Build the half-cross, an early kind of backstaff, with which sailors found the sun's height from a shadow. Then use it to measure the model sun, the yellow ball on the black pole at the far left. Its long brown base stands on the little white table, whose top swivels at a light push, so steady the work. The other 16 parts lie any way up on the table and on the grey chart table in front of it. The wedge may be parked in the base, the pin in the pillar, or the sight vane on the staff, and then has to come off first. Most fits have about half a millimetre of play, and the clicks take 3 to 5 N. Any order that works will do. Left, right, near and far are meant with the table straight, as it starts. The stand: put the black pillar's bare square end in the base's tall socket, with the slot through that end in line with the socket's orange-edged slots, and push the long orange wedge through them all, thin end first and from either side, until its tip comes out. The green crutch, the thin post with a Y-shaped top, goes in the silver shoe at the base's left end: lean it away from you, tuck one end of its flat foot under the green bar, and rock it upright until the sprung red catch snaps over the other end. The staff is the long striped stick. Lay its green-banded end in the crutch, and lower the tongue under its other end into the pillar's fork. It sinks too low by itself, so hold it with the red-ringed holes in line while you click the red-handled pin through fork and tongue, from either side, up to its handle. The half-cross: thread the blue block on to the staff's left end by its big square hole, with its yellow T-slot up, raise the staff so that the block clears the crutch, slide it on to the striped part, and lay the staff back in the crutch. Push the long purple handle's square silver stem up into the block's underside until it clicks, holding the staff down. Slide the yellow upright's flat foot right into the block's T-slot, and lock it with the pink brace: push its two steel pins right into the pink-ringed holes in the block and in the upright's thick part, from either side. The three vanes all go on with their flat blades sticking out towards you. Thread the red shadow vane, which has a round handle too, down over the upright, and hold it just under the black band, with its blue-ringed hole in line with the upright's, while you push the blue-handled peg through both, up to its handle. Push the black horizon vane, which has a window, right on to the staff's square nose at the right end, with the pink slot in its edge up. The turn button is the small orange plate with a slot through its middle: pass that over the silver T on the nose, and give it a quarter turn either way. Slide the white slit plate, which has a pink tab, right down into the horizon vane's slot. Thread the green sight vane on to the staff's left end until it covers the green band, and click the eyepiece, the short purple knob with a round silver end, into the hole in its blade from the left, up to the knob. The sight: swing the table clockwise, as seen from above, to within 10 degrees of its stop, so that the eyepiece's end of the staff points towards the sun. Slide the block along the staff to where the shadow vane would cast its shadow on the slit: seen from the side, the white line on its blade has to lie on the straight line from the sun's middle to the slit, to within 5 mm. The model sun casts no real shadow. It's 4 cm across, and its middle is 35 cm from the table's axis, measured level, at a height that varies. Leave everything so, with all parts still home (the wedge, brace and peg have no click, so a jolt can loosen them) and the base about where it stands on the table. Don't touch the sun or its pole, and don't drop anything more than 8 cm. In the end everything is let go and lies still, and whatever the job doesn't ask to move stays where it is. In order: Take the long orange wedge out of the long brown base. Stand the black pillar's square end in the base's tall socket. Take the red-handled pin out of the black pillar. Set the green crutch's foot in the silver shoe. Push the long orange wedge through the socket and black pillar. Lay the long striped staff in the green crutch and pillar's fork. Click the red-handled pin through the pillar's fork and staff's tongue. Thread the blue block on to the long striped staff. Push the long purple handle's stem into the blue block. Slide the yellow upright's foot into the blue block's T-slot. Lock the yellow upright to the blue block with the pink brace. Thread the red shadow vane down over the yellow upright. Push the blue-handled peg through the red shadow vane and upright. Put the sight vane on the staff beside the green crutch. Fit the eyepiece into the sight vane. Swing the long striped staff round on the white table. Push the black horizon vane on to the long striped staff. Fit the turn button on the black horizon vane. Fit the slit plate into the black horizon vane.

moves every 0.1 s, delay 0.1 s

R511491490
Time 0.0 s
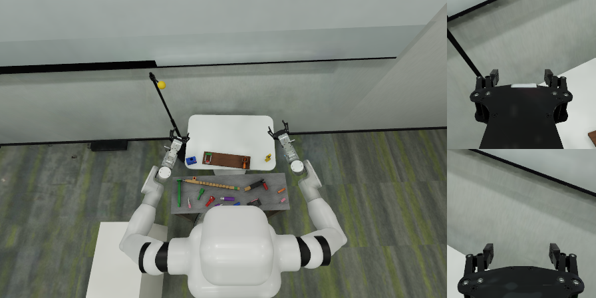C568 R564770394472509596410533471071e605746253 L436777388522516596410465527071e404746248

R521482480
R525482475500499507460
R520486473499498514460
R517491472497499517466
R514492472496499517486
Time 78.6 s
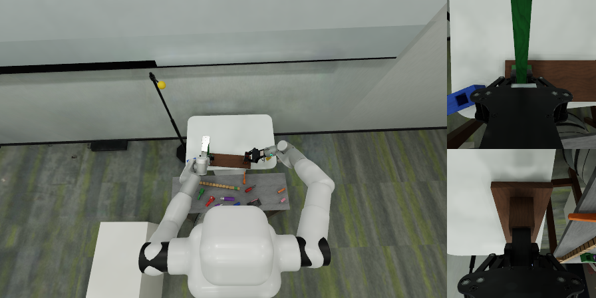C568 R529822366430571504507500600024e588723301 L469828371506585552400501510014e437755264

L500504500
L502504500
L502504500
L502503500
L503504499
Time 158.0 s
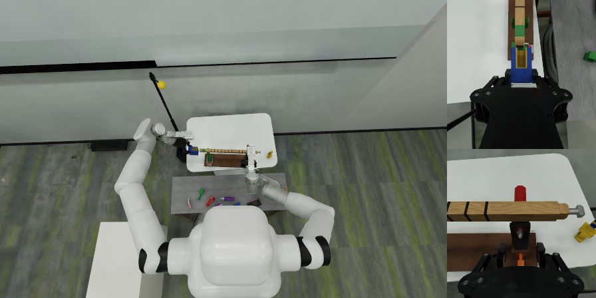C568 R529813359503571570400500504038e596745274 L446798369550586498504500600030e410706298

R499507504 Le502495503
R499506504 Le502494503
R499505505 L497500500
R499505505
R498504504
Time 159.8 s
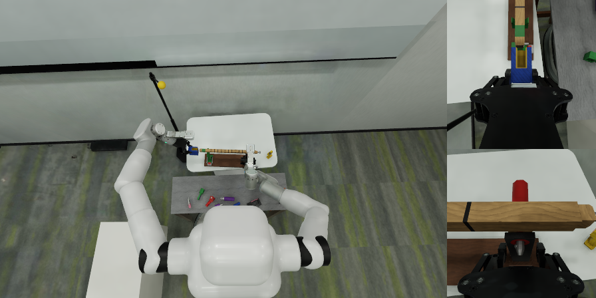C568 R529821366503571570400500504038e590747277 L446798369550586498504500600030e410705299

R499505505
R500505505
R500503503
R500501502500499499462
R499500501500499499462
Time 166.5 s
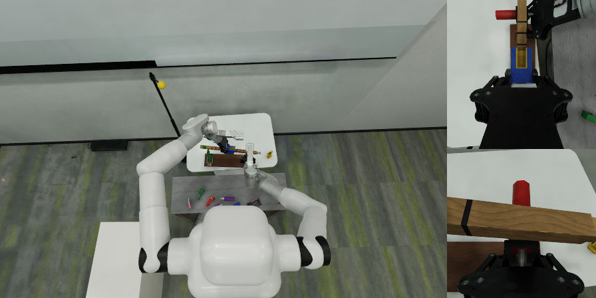C568 R529823368503571570400501504024e589747278 L500792368536593500504498600030e432698308

L507504499500500497500
L507505499500500497500
L508504499499500497500
L507505499499500496500
L507504499500500496500
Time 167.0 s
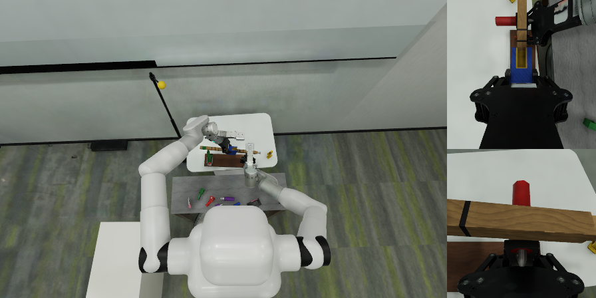C568 R529823368503571570400501504024e589747278 L503794368541591500505498600030e433700308

L503503499
hold
hold
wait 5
L500500500499500499490
L499501501499500498490
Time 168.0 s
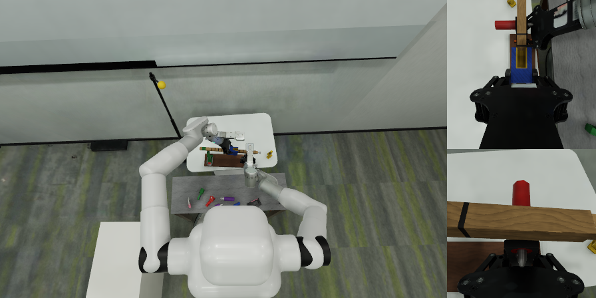C568 R529823368503571570400501504024e589747278 L504794368543590500504498600030e433702308

L498502501499500497490
L498502500498500497490
L497503501499500497490
L497504501500500496490
L497505501500499495490
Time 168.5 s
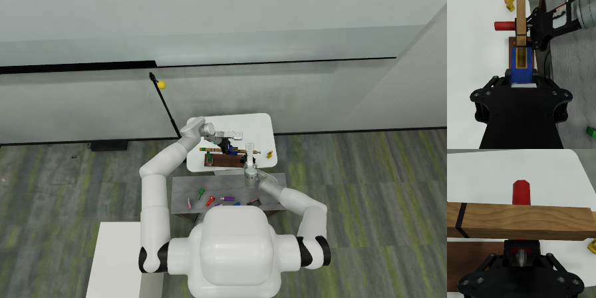C568 R529823368503571570400501504024e589747278 L503796368549587498505499600030e432704307

L497505500499499495490
L498503500
hold
hold
hold
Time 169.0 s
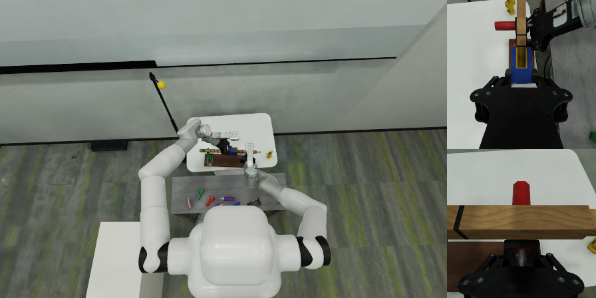C568 R529823368503571570400501504024e589747278 L503797368552585498504500600030e431706307

hold
hold
R500500500500500500514 L500500501500500500515
R500500500500500500514 L500500501500500500515
R500500500500500500512 L500500500500500500512
hold
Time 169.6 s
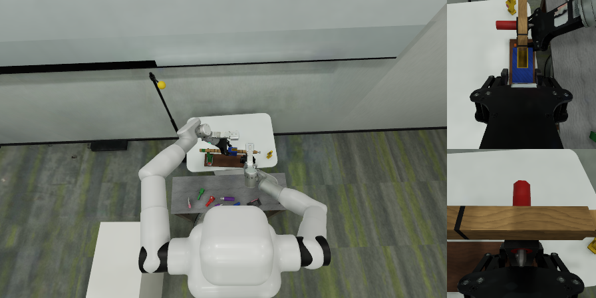C568 R529823368503571570400501504036e589747277 L503797368553585498504500600043e431705307

hold
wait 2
R500489488 L494489500
R499478476 L488479500
R499475468498492498500 L483470503
R499476466496485496500 L483468502
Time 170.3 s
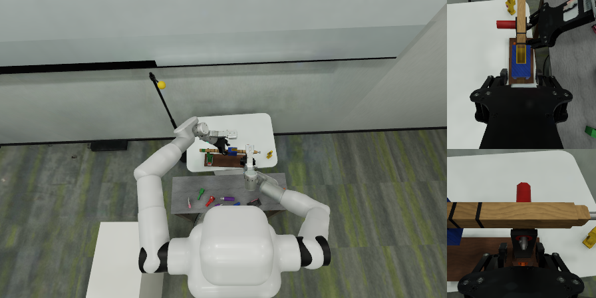C568 R527816361500572570400501499037e594745276 L498791368552585498504500600044e426702306

R501479467495483495500 L486473502
R500481468496484495500 L489478502
R501487480498489497500 L493486500
R499490478497489497500 L497493501
R497489473496487496500 L500498500
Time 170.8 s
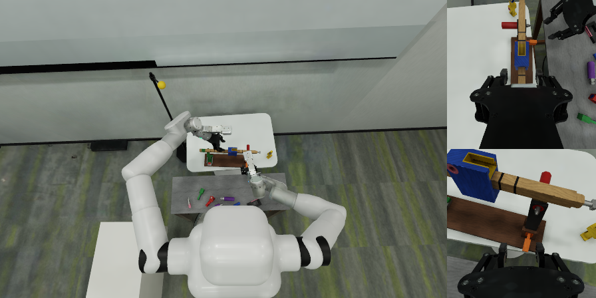C568 R526808346489577563404507474037e606738273 L493782368553585498504500600044e420696305

R497491478497489497500
R498494482498491498500
R498495482498491497500e507495495
R498496483498492497500
R498497486498494498500
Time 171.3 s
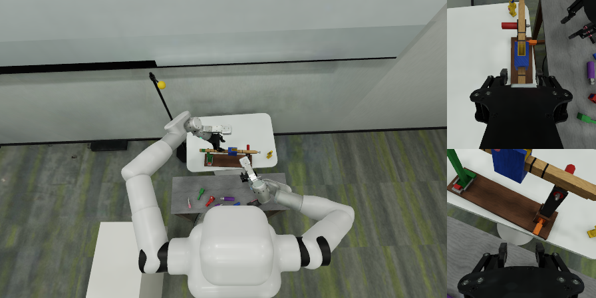C568 R524804336481580557410510457037e610734272 L493782369553585498504500600044e420696305

R499498489498495499500
R500499494
R501500496500498499500
R500500494499497498500
R499500492499496498500
